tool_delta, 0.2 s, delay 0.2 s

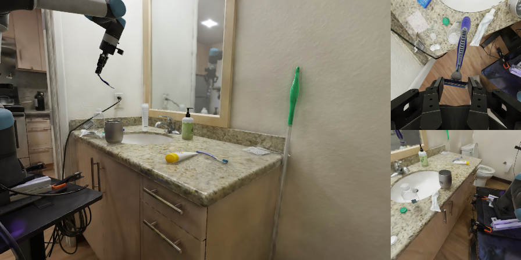R -536 -142 1102, -42 91 3, 29 16 -94, 37. Camera 230, 1 15 99, 100 -3 0

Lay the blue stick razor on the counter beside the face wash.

R485473490497507492463
